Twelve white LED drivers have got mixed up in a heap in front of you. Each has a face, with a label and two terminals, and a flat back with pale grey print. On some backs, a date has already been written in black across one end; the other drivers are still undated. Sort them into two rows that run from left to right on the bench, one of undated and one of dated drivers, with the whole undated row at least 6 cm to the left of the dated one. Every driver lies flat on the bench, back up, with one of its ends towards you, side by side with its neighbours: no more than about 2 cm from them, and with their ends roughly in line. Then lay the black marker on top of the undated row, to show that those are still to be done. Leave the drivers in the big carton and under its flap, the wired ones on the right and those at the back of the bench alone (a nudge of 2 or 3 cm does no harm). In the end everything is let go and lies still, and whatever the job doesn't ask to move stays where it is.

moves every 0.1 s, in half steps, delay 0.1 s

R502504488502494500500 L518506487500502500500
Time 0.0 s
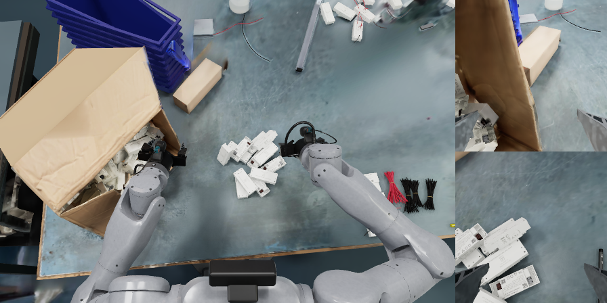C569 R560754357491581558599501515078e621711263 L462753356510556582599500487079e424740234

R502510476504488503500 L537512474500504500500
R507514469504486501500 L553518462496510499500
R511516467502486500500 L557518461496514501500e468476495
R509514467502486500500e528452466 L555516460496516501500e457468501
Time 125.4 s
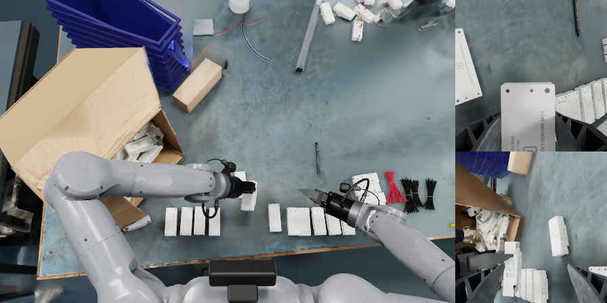C569 R564761317425548546552585497052e633681231 L526773319556582514583445489037e428672299

R480510487490490472505 L458538457501494533490
R478508486490492474500 L460540459500494535490e524512514
R476508486490492474500 L464542460502494535490e532522517
R474510486490490472500 L474546459501494531490
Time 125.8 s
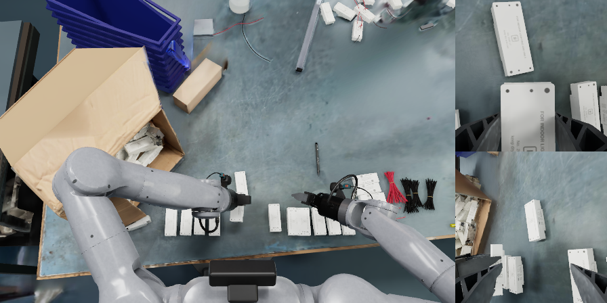C569 R560764313435566537569572494056e633680231 L516781312532593518595469494037e434672301

R474508488490490472500 L476550462501494533490
R474508488490490474500 L478554472501494533490
R476508488491490478500 L485552479499496528490e552552517
R479504492494492485500 L490540488501496520490e529550509
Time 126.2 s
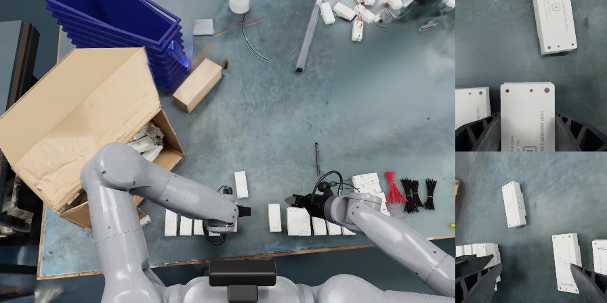C569 R557768310448581527583556492056e633681236 L511791306508598521600492499037e445678306

R481504493495492483500 L499532492501496508490
R483506491495492481500 L501528496499500504490
R481504493495492483500 L496526499499500504490
R488502496497496491500 L496516499e496524497
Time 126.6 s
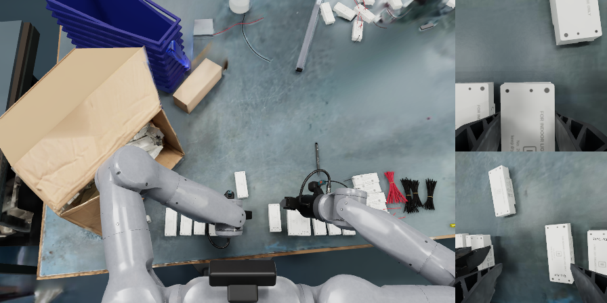C569 R554769308458589520590544494056e633683243 L510798305501598521600499501037e449685307

R488502498498496489500 L496514497e490524496
R491506494494496485500 L496514497
R485502495494494485500 L496512499
R488500498498494489500 L496510501
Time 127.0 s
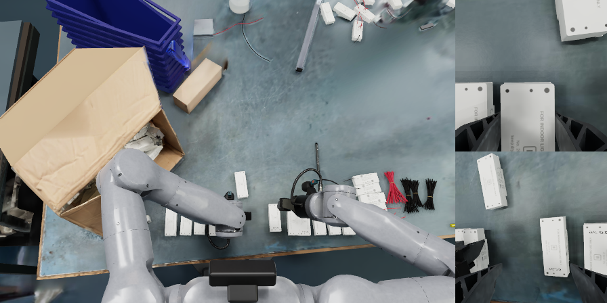C569 R553771307466593515594535494056e632684250 L509800304500598521600500501037e448688307

R488500498498494489500 L496510499
R492504497494496485500 L498510500
R488504498495494483500 L498510500
R490502500496494487500e488516535 L498508500
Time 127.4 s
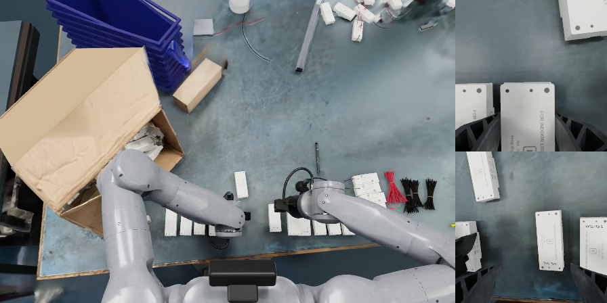C569 R551772305476596511597525496056e630685257 L509802305500598521600500501037e449689307

R493498503499496496500e494514513 L498504500
R499504496
R502502498 Le494508497
R502500500 Le494508497
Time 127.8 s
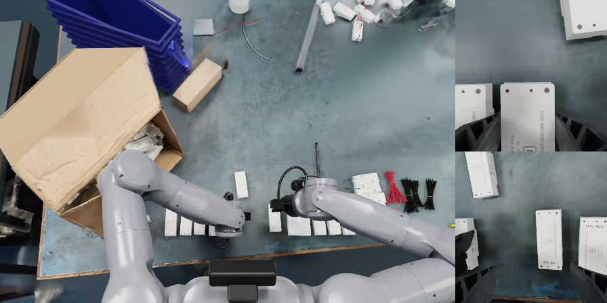C569 R550772305479597509598522499056e629687262 L509803305500598521600500501037e449690307

hold
R498504498496498487505 L500500500500500500514
R495506493490494474505 L500500500500500502505
R487504496490490472500 L500472500
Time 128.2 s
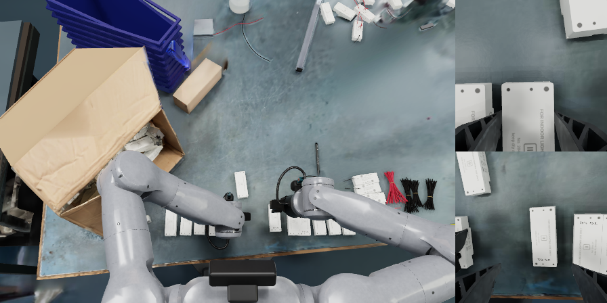C569 R551772304485599506599515498059e627688265 L509803304500598521600500501042e448690306

R486504500490490472500 L500444500
R490502500494492485500 L499432504
R491500503 L495434505502504498500
L480446511502506498500
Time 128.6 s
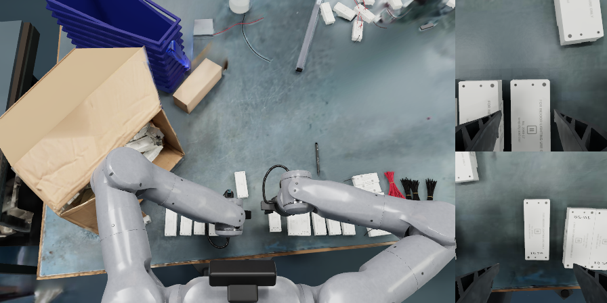C569 R549773304500600500600500503060e621689277 L508793304499598520600501500042e445684306

Re497484508 L465454517502508498500e444468481
Re496482510 L454462519502508500504e439472476
R501498504 L453468517502506500500
L452472519502506500505
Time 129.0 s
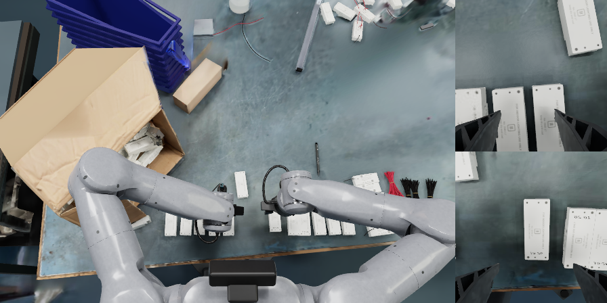C569 R549773304500600500600500504060e621688278 L502784307501598521600500494044e435677303

L450474518502506498500
L448474520502506498500
L446476518500506500500
Re497486508 L448476518502506500500
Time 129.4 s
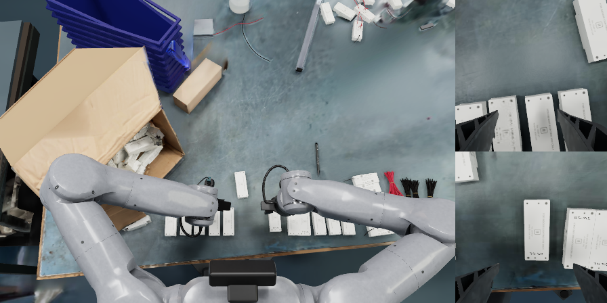C569 R549773304500600500600500504060e620687278 L492779311503597522599500488048e424671296

Re497484508 L450478518502506500500
R501496504 L455480515502506500506
L459482516502506498506
L466484511500508498505
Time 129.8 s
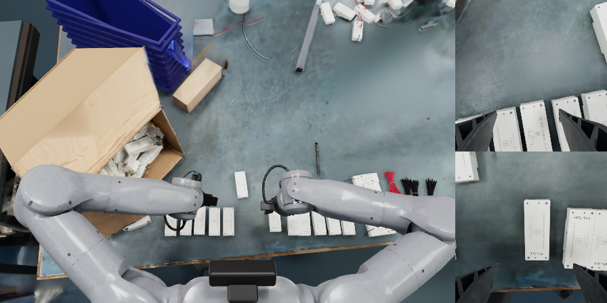C569 R549773304500600500600500504060e620685279 L482775314504597523598500482051e416667288

L468486511502506500500
L472488510502506500500
L477490506500508500500
L487494504
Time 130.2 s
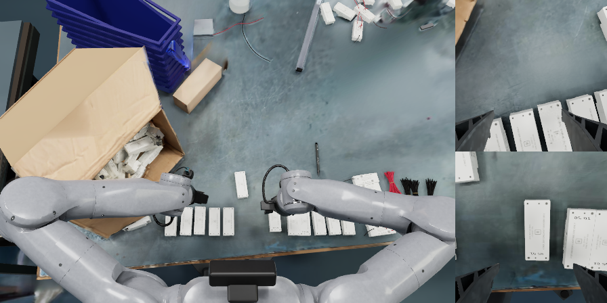C569 R549773304500600500600500504060e620685279 L476772316506597523597500476054e410665282

Re497486506 L489494504502504498500
Re497486508 L487494504
R501498504 L488496502500502500500
L491496503500504500506
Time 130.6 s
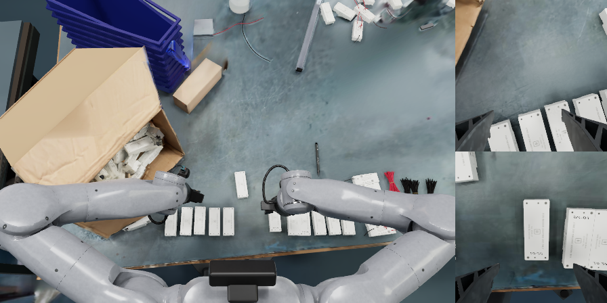C569 R549773304500600500600500504060e620684280 L474771317507597524596500473054e408665279

L491496503500506500506
L489496502500506500500
L489496502500506500500
L489496504502506498500
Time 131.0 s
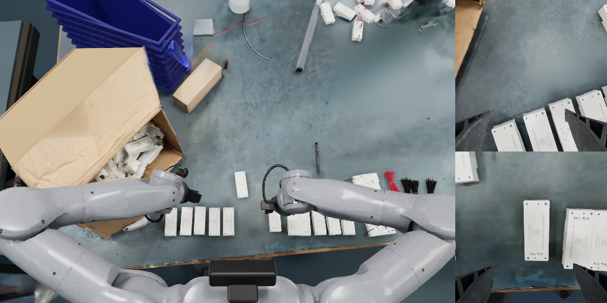C569 R549773304500600500600500504060e620683280 L472770317508597524595500469060e406664277

L493498503
hold
Re497492506
Re497492506
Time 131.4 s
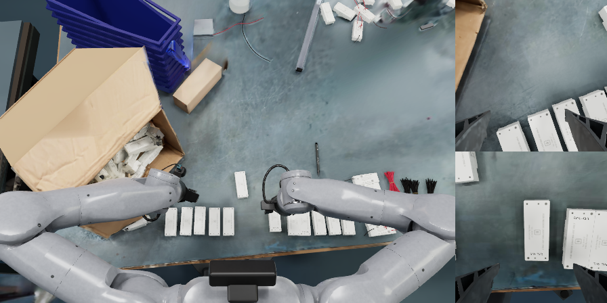C569 R549773304500600500600500504060e620683280 L471770318509596525594500467060e405665275

hold
hold
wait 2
R500524500 L523500508498496502500
R500548500 L546502516494492501500
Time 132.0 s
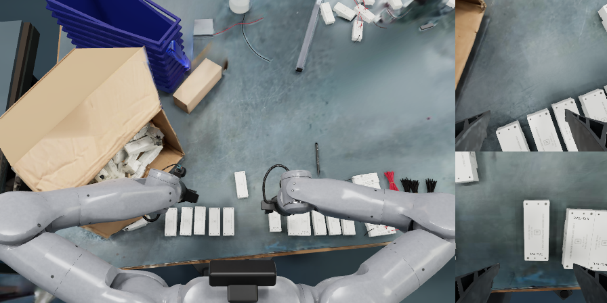C569 R549774305500600501600500504060e619683281 L472770318509597524595500468060e406664276

R501562492498502498500 L557504522496492501500
R499564492 L557504522496490501500
R499564492 L560504520494492501500
R501564494 L559504522496492501500
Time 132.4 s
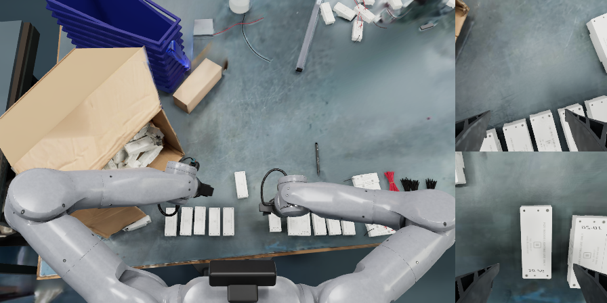C569 R549785305500600502600500503060e617687283 L483770321506598520597499475060e416663288

R501562494 L559504522496492501500
R501562492 L560504520494492501500
R499554492 L561504522496490501500
R501544492 L562504520496490501500
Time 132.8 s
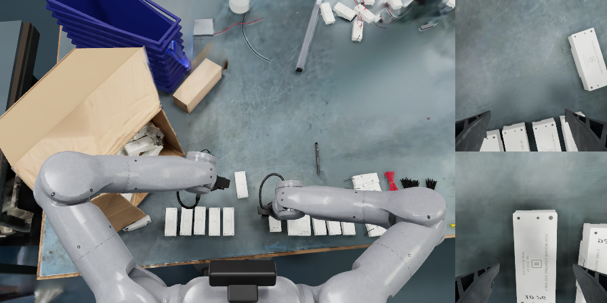C569 R549797305500600501600500503060e614692285 L494771325504599516598499483060e428664297

R501532496e494524499 L560504518494492501500
R501522496e496520497 L556504519496490501500e540536527
R499512496498500500461 L550504516496490501500e531544521
R498504498500500500461 L551506510492490497500
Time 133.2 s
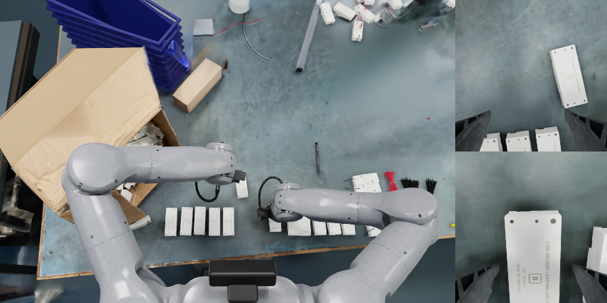C569 R549803304500600501600500502054e613696286 L505772329502599513599500490060e438668303

R501496496500500500475 L543504511494490499500
R505490493500500500485 L535502510494490501500
R514492486500502500485 L533502509494490501500e515550509
R519496485500504500485 L527502508496490499500e507560505
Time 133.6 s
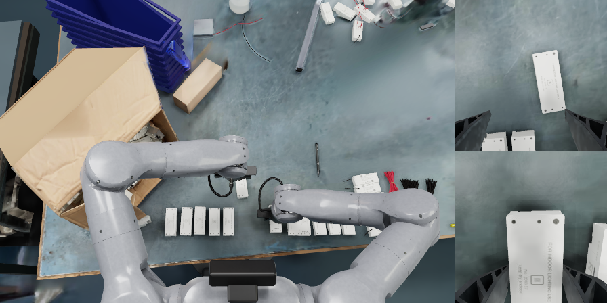C569 R549802303500600501600500502037e613696285 L512772332501600509600500497060e444673306

R514498488 L522504500494492497500
R510504491 L516502503496492499500
R507506493 L518500503496492499500e508536501
R505506493 L514500502496494499500e504544501
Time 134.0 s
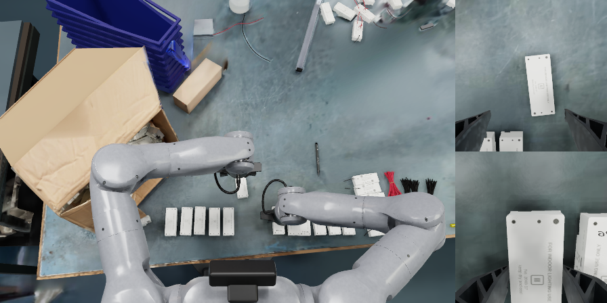C569 R552802302500600501600500501037e615695283 L516773333500600506600500503060e445680306

R503504494500502500514 L514502500494494499500
R503502496 L512502502494492499500
R503502496 L514500502496494499500
R501502496498500500492 L512500502496492501500e510530500
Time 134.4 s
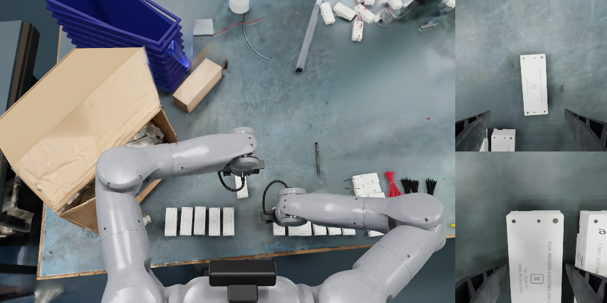C569 R552803301500600501600500500049e616696283 L518773333500600503600499508060e447686307

R501500496498500500491 L514500502494490501500e510536500
R503500496500500500494 L512504498494492497500
L506502499
hold
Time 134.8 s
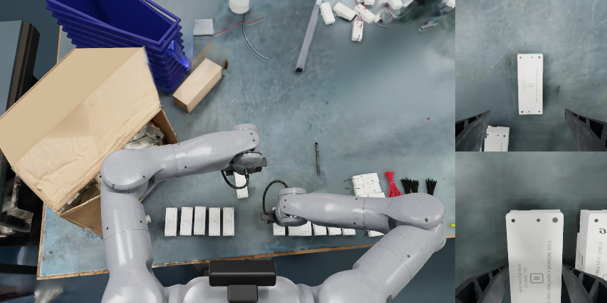C569 R552803301500600501600500500041e616695283 L520773334500600500599500513060e448690307

hold
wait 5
R500474500 L502522490512500502500
R500448500 L503544480524500504500
R500430510506494503500 L503560470525504506500
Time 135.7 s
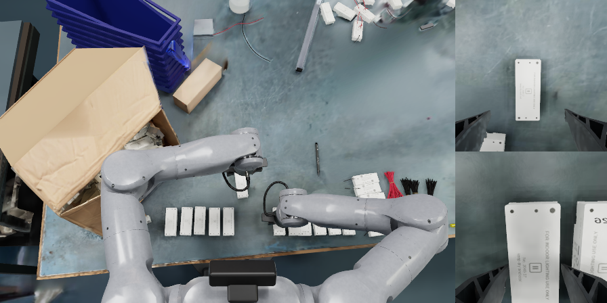C569 R552800300501600500600499500041e617694281 L521776334500600507599499515060e448691306

R504428515510488504500 L502562474526504504500
R520434526517480505505 L501564482526504504500
R530442537521474508500 L498566489523504506500
R541450537521476508506 L498564498512502504500
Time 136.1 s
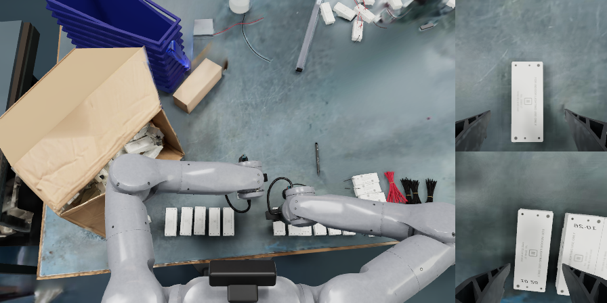C569 R554787303497600508599502513043e623688274 L521788332497596528599500514060e450696306

R544452540521476508500 L497564506
R546456538521476508505 L495554515
R550458541521476508500 L494546511
R550460539521476508506 L497532506
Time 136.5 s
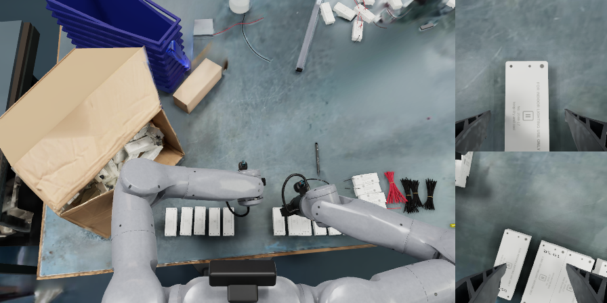C569 R562778311487597522594504535050e630684258 L521799333496595530599500513060e453701305

R552458543521476508500 L497522504
R554460543521478508506 L500510502500502500463
R555460546521478508500 L498504500500502500463
R552462541519478507505 L498480500500500500477
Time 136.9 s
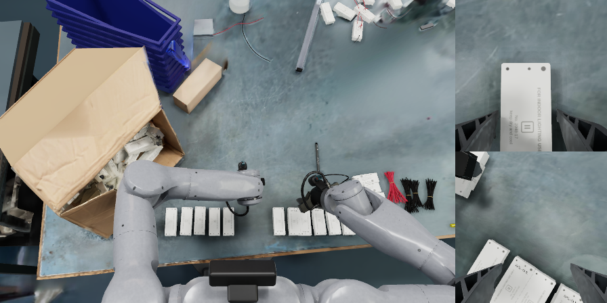C569 R570770318475591532584503555057e633683242 L521803334496595530599500513042e454703305

R548464538521478508500 L498458500500500500487
R530478525513488504500 L502440488502502500487e488458510
R517492509 L502438476502502500487e488456510
R503496505 L500444474
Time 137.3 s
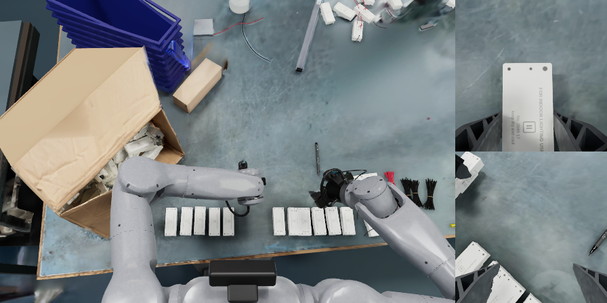C569 R577765324467587538576500565060e633683234 L521794332496595530599500513037e452699306

R503496505 L499464484
R501496504 L501472484
R501496504 L499474480
R501498504 L501474482
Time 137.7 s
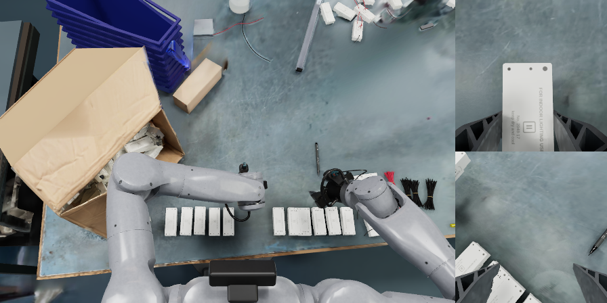C569 R577765324467587538576500565060e633683234 L521787327496595530599500513037e451694306

R503498505 L500480486e503470505
R501498504 L500484490e507468505
R501498504 L499486494
R501498504 L499490494
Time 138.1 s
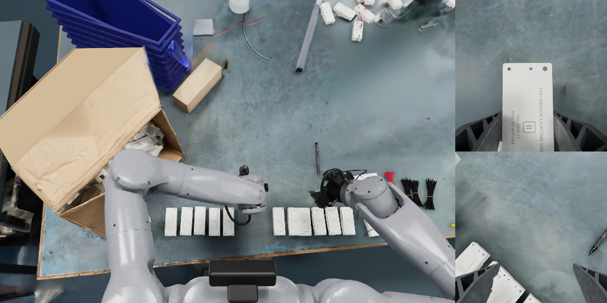C569 R577765324467587538576500565060e633683234 L521783324496595530599500513037e451690307

R501498504 L499492492
R501498504 L499490492
R501498504 L499490492
L499490496
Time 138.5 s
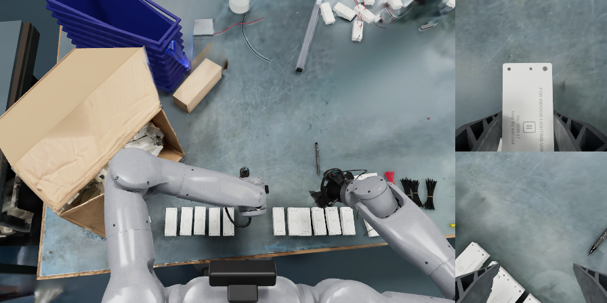C569 R577765324467587538576500565060e633683234 L521782322496595530599500512037e451688307

L498494500e504484503
Le506486503
hold
hold
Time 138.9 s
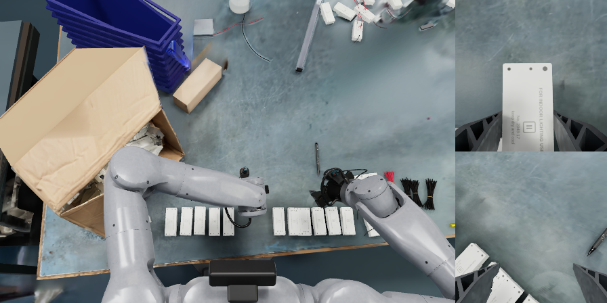C569 R577765324467587538576500565060e633683235 L521781322496595530599500513037e451687307

hold
R511508520496510499500 L502506476500502500490
R521514542494518497500 L502512452500506500490
R526520553492520497500 L504520436500510500490
R524522553490520496500 L505524434500510502490
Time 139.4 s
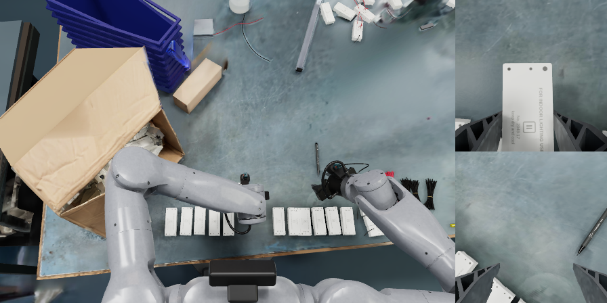C569 R581766330472588539582501557060e633683240 L521782317497595532599499510037e452687308

R522522548491520494495 L505532434498510502490
R519520546492518497495 L504538438498508502490e532510503
R518518541492518497495 L502548450498508500490e532514501
R517518535492520497500 L500550465500510500490
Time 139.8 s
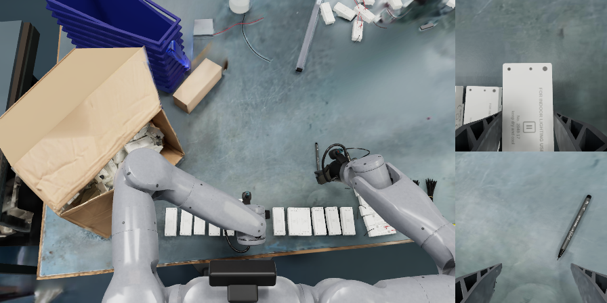C569 R586770340479590538590502544056e632682251 L523789305499595531600499505037e457690308

R507512519494510497500 L497534481
R508510515494510497500 L495530491
R511512520492518499500 L496534499
R506508515494512497500 L494526497
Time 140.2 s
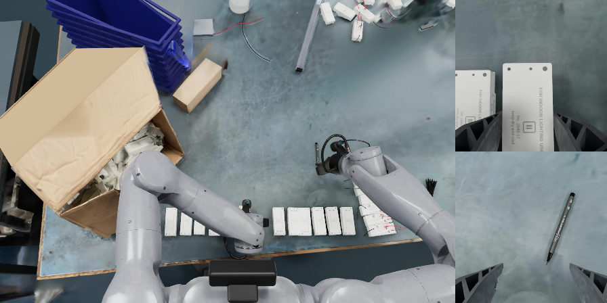C569 R588772346485592536595503532055e630682258 L522796301500595531600499501037e459694308

R506508513494512497500 L496518497
R508510513494516499500 L498520500
R506508511496510497500 L496516499
R503508509494512497494 L498512500
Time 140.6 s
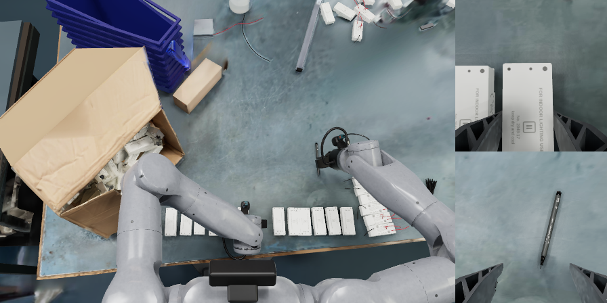C569 R590773349490594534597502522055e629682263 L522800301500595531600500501037e460696307

R504508511494516499494 L500510500
R503506509496510499500 L498508500
R503506507496510497500 L500504500500502502514
R503506507494514497500 L500502500500502502505
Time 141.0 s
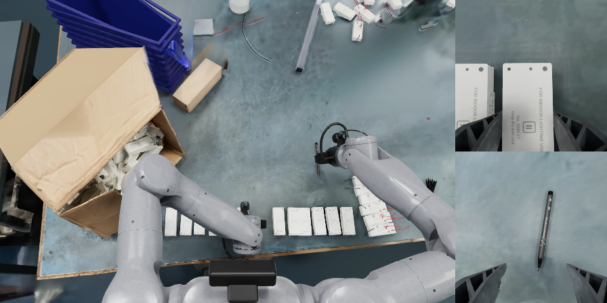C569 R591774351494595531599502513049e627682266 L521802301500595531600500501038e460697307

R501504508494514499500
R503504509494514499495
R505506509492518497495
R501506506496512497500
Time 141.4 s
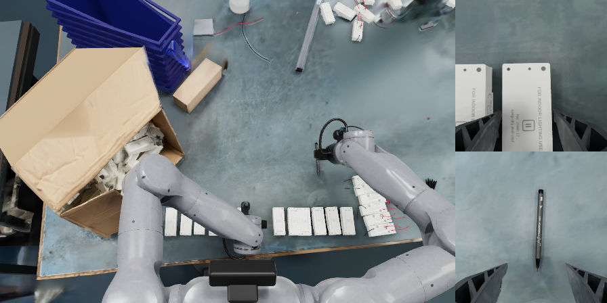C569 R592774352499596527600501501046e626682270 L522802301500595531600500501042e460697307

R498504502
R501504496
R501502496e497492504
R501502496e497492504
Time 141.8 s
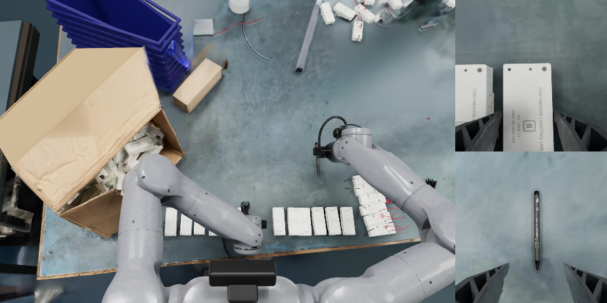C569 R592775353501596526600500498045e625682272 L522802301500595531600500501042e460697307

hold
R494502499
R496504497
hold
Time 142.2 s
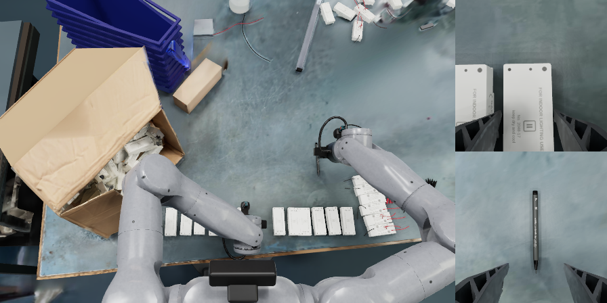C569 R592775353501596527600500498045e625681272 L521802301499595531600500501042e460697307

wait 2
R499526504 L500474500
R500548510 L500448500
R503564509498498500493 L503432507501502496500
R501566508498498500493 L500430510501506496500
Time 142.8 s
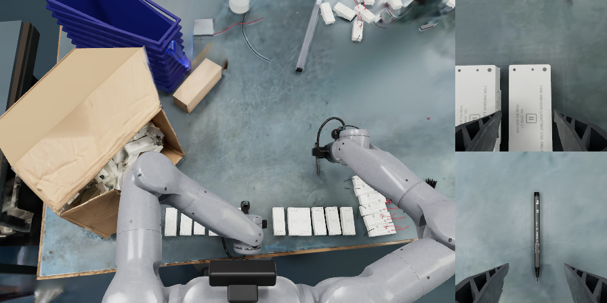C569 R592780355500596527600500498043e623683275 L521796301499595531600501500042e459693307

R500566510498500500492 L488436524502512498500
R500566510498500500495 L482442538502516498500
R501562508498498498495 L474450546502516498505
R501558508 L472452550504516499505
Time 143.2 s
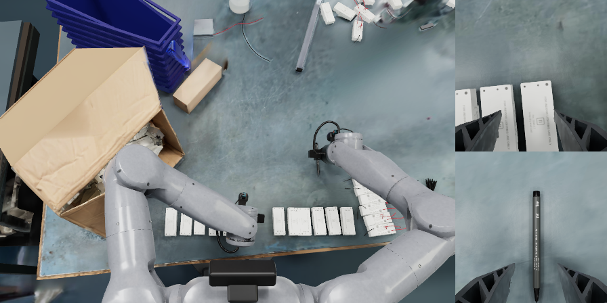C569 R592793358500596527600500499034e619687280 L518784305503595530600501490043e451683307

R499548508 L470456550504514499506
R501540504 L467458551502514498500
R501530504 L465460551502516498500
R502524502 L465460553502516498500
